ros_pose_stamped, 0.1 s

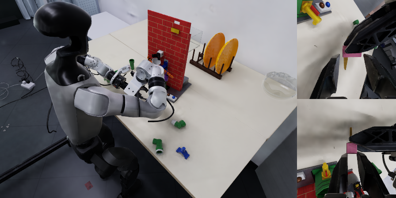R 255 4 80, 4 43 -90, -31 86 40, 13. L 236 9 72, 32 -87 -38, -57 -49 66, 38. Camera -118 -534 683, 44 54 -72, 77 -64 0
right_pose: {position: {x: 0.2554, y: 0.0037, z: 0.0796}, orientation: {x: -0.150, y: 0.964, z: 0.216, w: 0.052}}
right_gripper: {position: 0.0129}
left_pose: {position: {x: 0.2361, y: 0.0089, z: 0.0719}, orientation: {x: 0.810, y: -0.179, z: 0.300, w: 0.471}}
left_gripper: {position: 0.0382}

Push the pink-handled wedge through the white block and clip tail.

right_pose: {position: {x: 0.2553, y: 0.0034, z: 0.0792}, orientation: {x: -0.149, y: 0.964, z: 0.215, w: 0.052}}
right_gripper: {position: 0.0000}
left_pose: {position: {x: 0.2361, y: 0.0090, z: 0.0718}, orientation: {x: 0.810, y: -0.178, z: 0.301, w: 0.471}}
left_gripper: {position: 0.0383}
